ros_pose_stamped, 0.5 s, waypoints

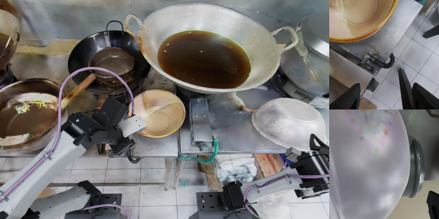R 202 -609 142, 99 -13 -1, 0 -2 100, 90. L 184 116 223, 31 -28 -91, -83 -55 -11, 54. Camera -117 4 856, 56 -3 -83, -2 -100 3
right_pose: {position: {x: 0.2023, y: -0.6086, z: 0.1415}, orientation: {x: 0.538, y: 0.463, z: 0.469, w: 0.526}}
right_gripper: {position: 0.0896}
left_pose: {position: {x: 0.1837, y: 0.1161, z: 0.2233}, orientation: {x: 0.855, y: -0.473, z: 0.206, w: 0.048}}
left_gripper: {position: 0.0542}

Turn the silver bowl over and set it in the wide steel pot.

right_pose: {position: {x: 0.2368, y: -0.6119, z: 0.2080}, orientation: {x: 0.538, y: 0.464, z: 0.469, w: 0.524}}
left_pose: {position: {x: 0.1837, y: 0.1170, z: 0.2229}, orientation: {x: 0.856, y: -0.472, z: 0.205, w: 0.048}}
left_gripper: {position: 0.0544}
